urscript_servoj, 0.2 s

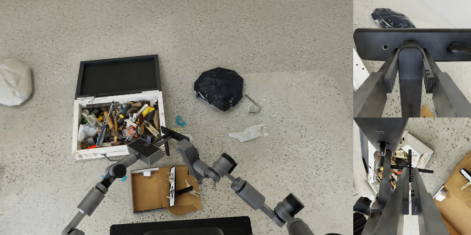R joints 133 -89 -136 -82 18 68 110, 482 -9 213, 61 38 -70, -61 -34 -72, 2. L joints -102 -91 126 -74 -59 21 27, 562 38 183, 59 -75 -31, -58 -66 48, 22. Camera 15 8 1428, 46 -1 -89, -5 -100 -1
servoj([2.3258, -1.5577, -2.3745, -1.4353, 0.3219, 1.1849, 1.9216]) # right
rq_move(249) # right
servoj([-1.7775, -1.5836, 2.1973, -1.2905, -1.0381, 0.3603, 0.4705]) # left
rq_move(195) # left

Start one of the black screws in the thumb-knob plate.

servoj([2.3194, -1.5526, -2.3619, -1.4719, 0.3103, 1.1804, 2.0019]) # right
rq_move(255) # right
rq_move(255) # left
